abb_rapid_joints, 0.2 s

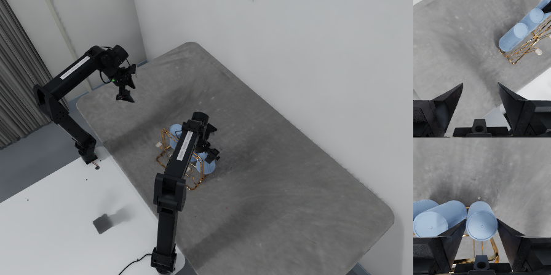R joints 37 114 106 -70 11 27, 367 -73 136, 24 -3 -97, 14 -99 7, 63. L joints 14 79 85 -79 17 46, 281 315 224, 29 -22 -93, -57 -82 2, 74. Camera -14 -563 1224, 34 42 -84, 78 -63 0
T_ROB_R: MoveAbsJ [36.6,114.4,106.4,-70.0,10.9,26.7], vmax, fine, tool0;
T_ROB_R: g_MoveTo 62.6;
T_ROB_L: MoveAbsJ [13.7,79.1,84.6,-79.5,17.0,45.8], vmax, fine, tool0;
T_ROB_L: g_MoveTo 74.4;

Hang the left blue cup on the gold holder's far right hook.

T_ROB_R: MoveAbsJ [36.4,114.4,105.7,-69.2,10.3,26.6], vmax, fine, tool0;
T_ROB_R: g_MoveTo 74.3;
T_ROB_L: g_MoveTo 73.6;
